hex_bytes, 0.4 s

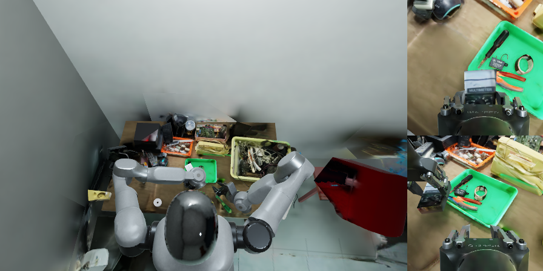R 97 1385 447, -43 73 54, 82 6 57, 40. L -56 1393 462, -13 97 22, 86 0 51, 59. Camera 1475, 1 86 50, 100 -2 0

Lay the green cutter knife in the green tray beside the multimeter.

64A7ED6B27E27057D99FD813A228427C280E8F38FD
